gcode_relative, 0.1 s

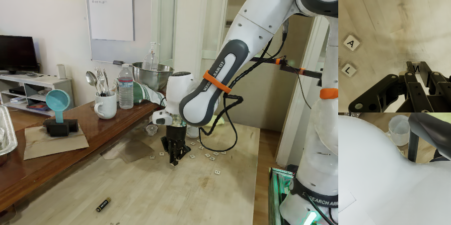R 454 -10 33, 2 -1 -100, -94 35 -2, 17. Camera 223 634 518, 35 -86 -38, -92 -39 5

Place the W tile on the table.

G91 G1 X-6.6 Y0.7 Z-0.1 A0.0 B0.0 C-4.1 S0.0
